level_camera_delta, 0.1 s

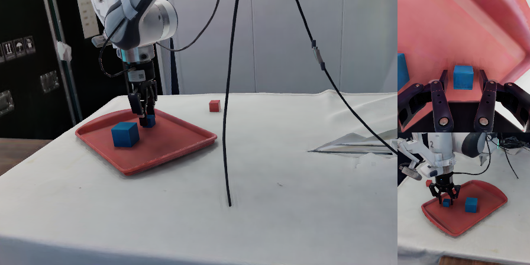R -180 357 1009, 0 100 0, 28 0 96, 52. Camera 382, -4 38 93, 100 10 0

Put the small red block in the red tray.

R500498501500500500501
